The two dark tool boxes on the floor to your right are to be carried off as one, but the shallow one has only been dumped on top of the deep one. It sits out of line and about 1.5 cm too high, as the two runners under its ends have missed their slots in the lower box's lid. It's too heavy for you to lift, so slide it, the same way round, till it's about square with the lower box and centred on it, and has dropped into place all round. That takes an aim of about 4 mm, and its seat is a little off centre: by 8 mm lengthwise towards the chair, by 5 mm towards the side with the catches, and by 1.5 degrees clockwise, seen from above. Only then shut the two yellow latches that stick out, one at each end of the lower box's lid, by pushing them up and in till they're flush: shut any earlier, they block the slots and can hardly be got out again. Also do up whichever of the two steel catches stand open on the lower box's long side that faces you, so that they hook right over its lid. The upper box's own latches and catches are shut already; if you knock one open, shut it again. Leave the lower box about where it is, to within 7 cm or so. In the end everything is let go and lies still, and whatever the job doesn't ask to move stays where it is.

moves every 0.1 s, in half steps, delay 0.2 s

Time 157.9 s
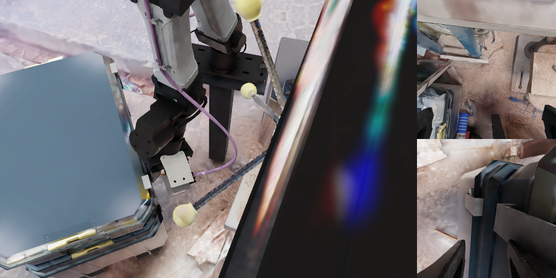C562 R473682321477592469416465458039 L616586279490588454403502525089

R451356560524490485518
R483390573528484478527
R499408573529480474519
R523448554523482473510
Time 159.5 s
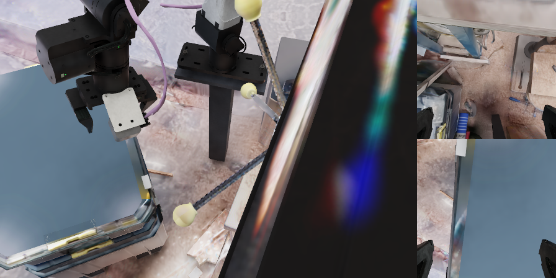C562 R456643331483597481416476452089 L616586279490588454403502525089

hold
hold
hold
hold
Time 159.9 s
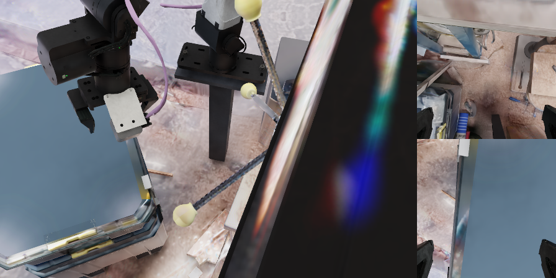C562 R457643332484597481416476451089 L616586279490588454403502525089

hold
hold
hold
hold
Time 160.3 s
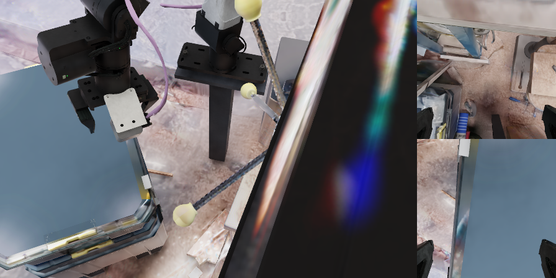C562 R457643332484597481416476451089 L616586279490588454403502525089

hold
hold
hold
hold
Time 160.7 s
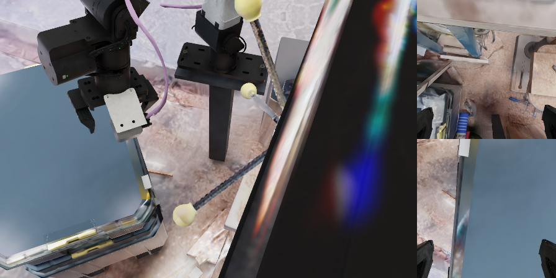C562 R457643332484597481416476451089 L616586279490588454403502525089

done
